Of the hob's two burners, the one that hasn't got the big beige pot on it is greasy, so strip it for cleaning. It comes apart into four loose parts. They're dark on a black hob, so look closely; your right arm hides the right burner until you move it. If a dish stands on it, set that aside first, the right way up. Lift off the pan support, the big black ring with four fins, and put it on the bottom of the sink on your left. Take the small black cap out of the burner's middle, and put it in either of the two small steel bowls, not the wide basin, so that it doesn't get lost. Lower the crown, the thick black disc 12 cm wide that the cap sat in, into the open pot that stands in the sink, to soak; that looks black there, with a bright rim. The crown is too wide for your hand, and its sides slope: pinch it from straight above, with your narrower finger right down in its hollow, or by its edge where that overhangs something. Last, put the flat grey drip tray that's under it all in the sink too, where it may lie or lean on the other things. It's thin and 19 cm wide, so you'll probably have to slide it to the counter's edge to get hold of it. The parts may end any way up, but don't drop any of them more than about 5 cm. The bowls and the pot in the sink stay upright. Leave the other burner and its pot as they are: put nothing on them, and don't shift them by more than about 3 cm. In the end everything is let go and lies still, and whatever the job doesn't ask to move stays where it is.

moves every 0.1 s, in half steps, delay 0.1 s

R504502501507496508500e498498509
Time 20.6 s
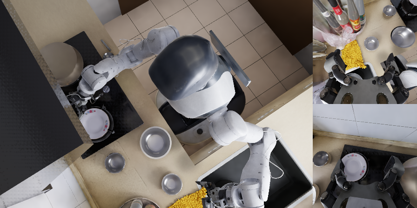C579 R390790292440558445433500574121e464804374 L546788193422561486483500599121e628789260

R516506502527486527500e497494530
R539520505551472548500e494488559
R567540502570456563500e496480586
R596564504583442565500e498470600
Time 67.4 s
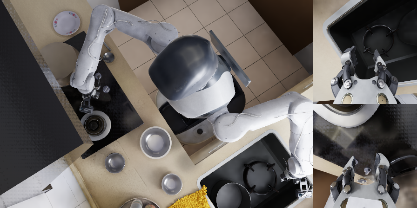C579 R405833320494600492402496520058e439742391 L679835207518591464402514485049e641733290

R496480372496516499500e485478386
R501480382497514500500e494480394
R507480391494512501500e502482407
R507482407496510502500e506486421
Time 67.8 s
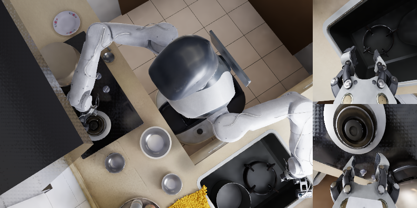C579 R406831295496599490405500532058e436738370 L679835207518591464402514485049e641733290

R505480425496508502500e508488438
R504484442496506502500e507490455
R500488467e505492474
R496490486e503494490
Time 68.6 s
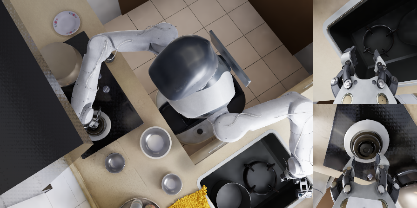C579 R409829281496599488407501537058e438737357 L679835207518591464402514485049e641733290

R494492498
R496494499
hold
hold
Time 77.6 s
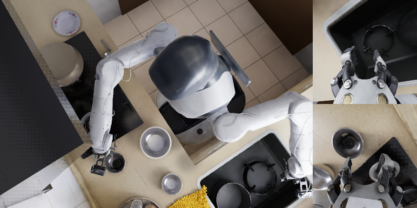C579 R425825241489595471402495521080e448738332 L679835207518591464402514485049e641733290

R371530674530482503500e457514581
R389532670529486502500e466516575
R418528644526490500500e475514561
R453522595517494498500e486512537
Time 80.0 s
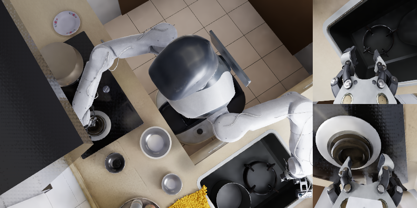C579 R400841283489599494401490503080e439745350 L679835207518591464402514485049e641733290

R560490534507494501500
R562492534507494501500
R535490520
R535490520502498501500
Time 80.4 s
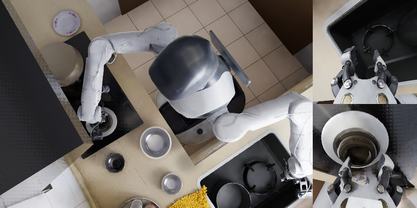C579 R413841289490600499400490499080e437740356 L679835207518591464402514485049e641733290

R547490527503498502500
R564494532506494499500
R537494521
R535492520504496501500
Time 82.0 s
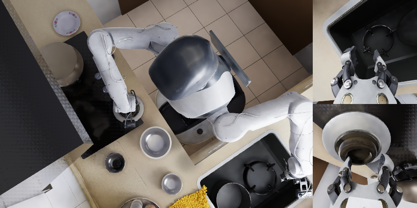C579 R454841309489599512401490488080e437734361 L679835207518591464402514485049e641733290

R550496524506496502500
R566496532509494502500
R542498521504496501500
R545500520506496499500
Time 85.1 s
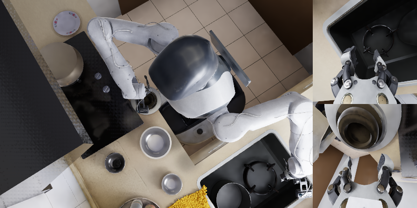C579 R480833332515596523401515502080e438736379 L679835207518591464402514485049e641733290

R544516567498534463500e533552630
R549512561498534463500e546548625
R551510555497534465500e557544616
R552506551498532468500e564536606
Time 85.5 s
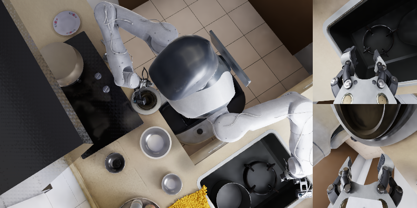C579 R488836344543589514411539523080e444746403 L679835207518591464402514485049e641733290

R549504544497530472500e568528592
R546500536497528475500e566520578
R541498529498524480500e559514561
R531500522498518486500e547510544
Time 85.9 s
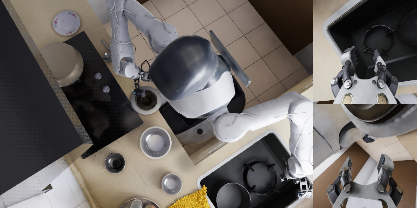C579 R496836352560580502425555537080e456751420 L679835207518591464402514485049e641733290

R520500513499510492500e527506524
R511500506501504496500e511502509
R506500502
R503500502
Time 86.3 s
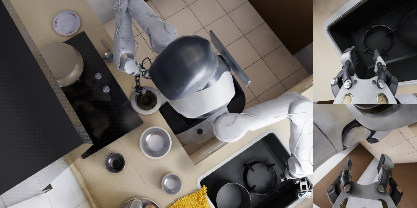C579 R499836354563577497430559541080e462752425 L679835207518591464402514485049e641733290

R505500504
R505500504
R505502504
R503500502
R502500501
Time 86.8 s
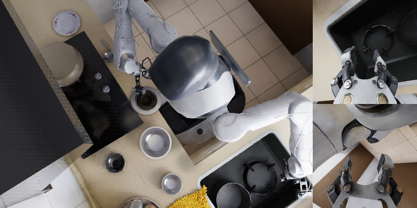C579 R499836354564577497431559541080e462752426 L679835207518591464402514485049e641733290

hold
R498504499497504500500e506500505
R492516494490512500500e525504520
R481530485480524502500e550506537
R479540488473538502500e577508551
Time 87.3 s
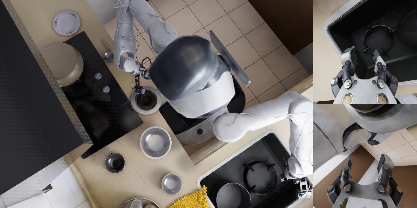C579 R498838352563577489433561541080e466752428 L679835207518591464402514485049e641733290

R480542490467548500500e605512557
R476538486463556502500e622516552
R478532486460560502500e633518544
R486520486459562501500e639520530
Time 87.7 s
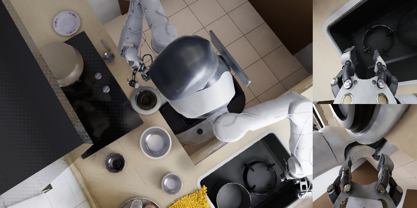C579 R495846349552569450447572544080e486755438 L679835207518591464402514485049e641733290

R490510487460560502500e637518516
R493500487463556502500e627518503
R497494488469550501500e609516494
R497490488474538500500e584512490
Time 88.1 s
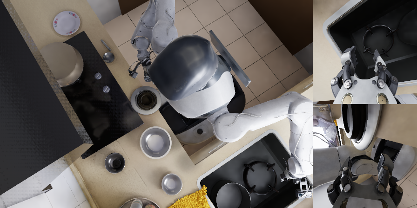C579 R494847346525550417463584540080e511757441 L679835207518591464402514485049e641733290

R496492492484524500500e550510491
R494498495494510501500e521506496
R495500496
R494500498
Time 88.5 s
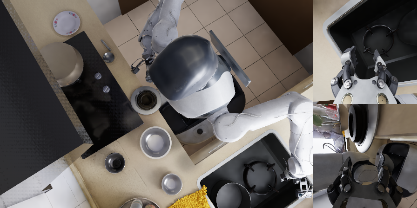C579 R494846345513543410469588537080e521759440 L679835207518591464402514485049e641733290

R494500498
R495498496
R497498498
hold
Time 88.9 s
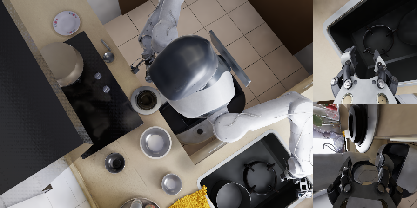C579 R494846345513543410469588537080e521759440 L679835207518591464402514485049e641733290

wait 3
L482504491502504501500e502502494
L433516465507516508500e508506473
L364528434512532514500e515514446
L295532415517550521500e520522419
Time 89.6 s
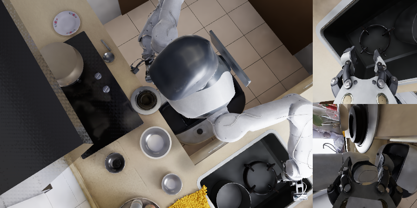C579 R494845345513542410469588537080e521759440 L670837203513593466401511493049e642734285

L243528423523562523500e518526397
L210514445527574521500e510530378
L197496481528584519500e497530368
L207478519527590514500e483530362
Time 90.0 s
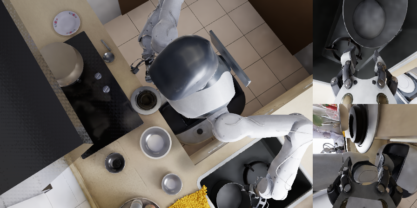C579 R494845345513542410469588537080e521759440 L618842191487598485408494538049e644738265

L236462557523592506500e469526364
L278450582517590501500e458518373
L326448592512586497500e451512385
L373450591508578493500e447508400
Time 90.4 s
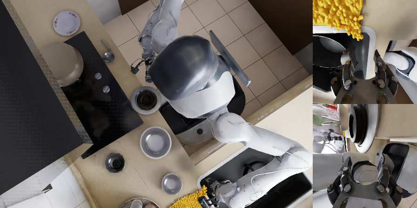C579 R494845345513542410469588537080e521759440 L569834204484598513449481584049e638743239

L413456579503566492500e449504422
L446466559499548494500e459502445
L471478533498528496500e476500469
L489490511498512499500e490500487
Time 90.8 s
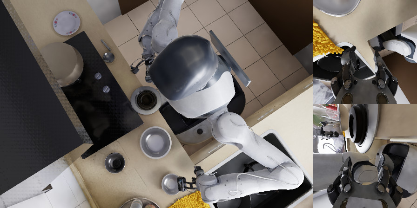C579 R494845345513542410469588537080e521759440 L553826218496598519486480597049e629744224

L496498502
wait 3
L497500500e498500499
L489500501502502501500e492500491
L476500504503504502500e480498480
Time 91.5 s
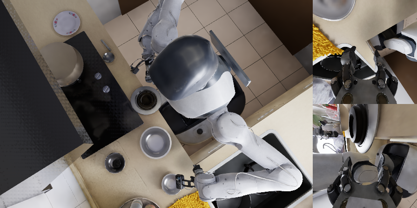C579 R494845345513542410469588537080e521759440 L552825219497598519490481598049e628744221

L465500506503506502500e471498469
L455498508506508502500e460496461
L445498512508512503500e450496453
L438498515506514502500e440494450
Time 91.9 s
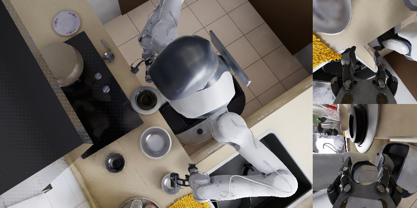C579 R494845345513542410469588537080e521759440 L544825221496597523495477597049e621743215

L430498521506514502500e428492449
L423496526506514502500e418488449
L420496534506516502500e409488451
L415496540506516502500e398484455
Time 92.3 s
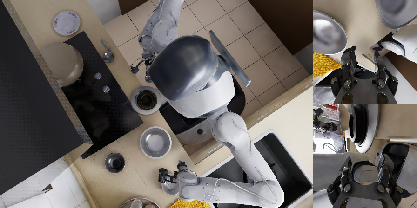C579 R494845345513542410469588537080e521759440 L529825226497596528505472596049e606741205

L414494544506518499500e387478462
L412494550506518499500e378478470
L411496558503518500500e374476482
L415496566501518498500e371472493
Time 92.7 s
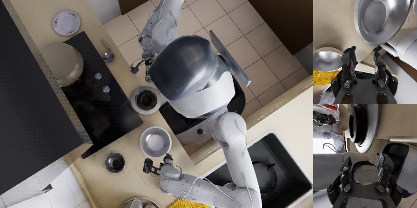C579 R494845345513542410469588537080e521759440 L511824236500594533517467593049e583737198

L419496574501518498500e368470506
L423500579500516497500e370470520
L427502583497516498500e370470533
L434502588496518499500e376470545
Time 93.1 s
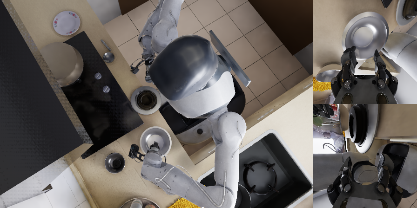C579 R494845345513542410469588537080e521759440 L495823252505594534527466590049e557732200

L441504591496516499500e381472557
L447508593494514498500e390474566
L456512592493514499500e398476575
L463514593493514499500e409478581
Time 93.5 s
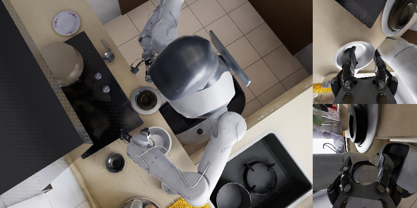C579 R494845345513542410469588537080e521759440 L483824272510595531537468587049e533726212

L471514589492514501500e419482584
L475516587492512501500e430486585
L483518580492510501500e440488585
L488518574492510501500e451492581
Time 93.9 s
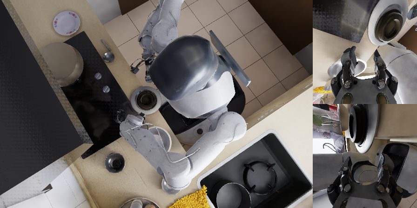C579 R494845345513542410469588537080e521759440 L478827291512596526544471585049e517723228

L491518567493510502500e461494576
L494516559493508502500e470496568
L499516547494506501500e477498558
L498512539496506502500e484498546
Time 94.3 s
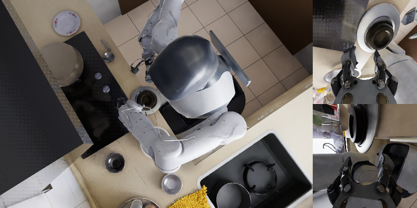C579 R494845345513542410469588537080e521759440 L477831304513597521550475583049e510722243

L499510524e490498533
L499504514e494498521
L499502504e498500509
hold
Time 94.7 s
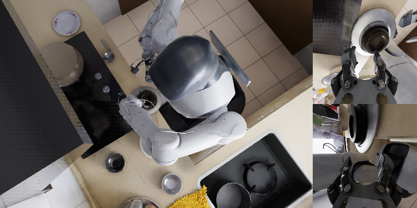C579 R494845345513542410469588537080e521759440 L477832309513597520552477582049e507722249

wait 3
L503510502
L508520506
L515528507
L513524506
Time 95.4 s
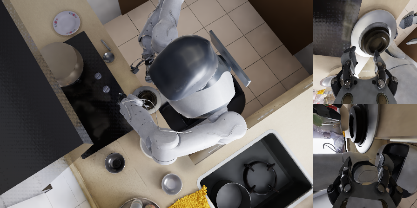C579 R494845345513542410469588537080e521759440 L477835310512597520552477583049e507723249

L512524504e496532489
L509526505e496538486
L508520506
L503520502
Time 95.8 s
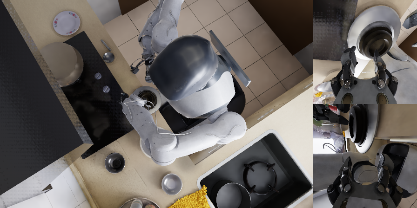C579 R494845345513542410469588537080e521759440 L479840311512597519552477582049e506728248

L500524500
L503518500498500499460
L503506500498500499460e501516493
L503502500500500500463e500512490
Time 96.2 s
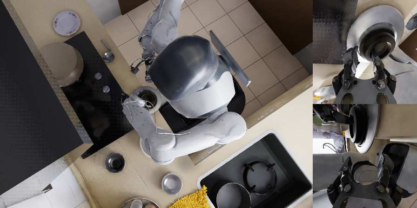C579 R494845345513542410469588537080e521759440 L479843311512597519552478583035e505731249

L502502501501500498468
L501502498500500500468
L501502498500500500468
L502490497
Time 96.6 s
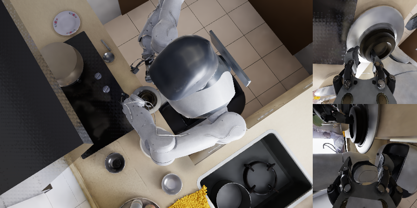C579 R494845345513542410469588537080e521759440 L479843312512597519552477582032e505732248

L501478496
L496468499
L496466499
L498468496e510492477
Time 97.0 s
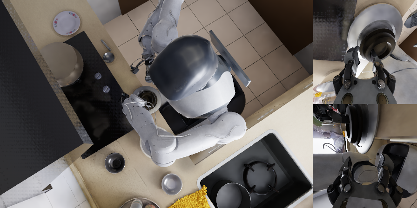C579 R494845345513542410469588537080e521759440 L480839311512597518552478583032e506730246

L501468493e510494475
L501466498
L501476498
L500476497
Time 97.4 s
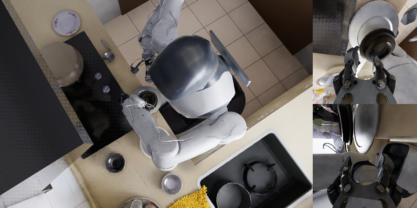C579 R494845345513542410469588537080e521759440 L480834309512597518552478583032e508728243

L502472494
L502466494
L501466493
L502466494
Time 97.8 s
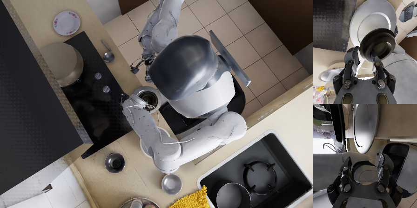C579 R493845345513542410469588537080e521759440 L481829307513597518552478583032e510724241

L500476497
L497488500
L499494502
L498496503
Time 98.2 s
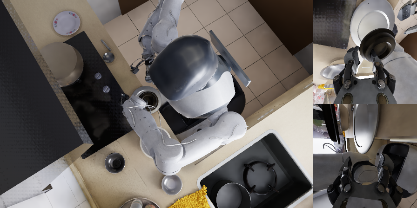C579 R493845345513542410469588537080e521759440 L482826306512597519552478583032e511722240

L498496503
L498496503
hold
hold
hold
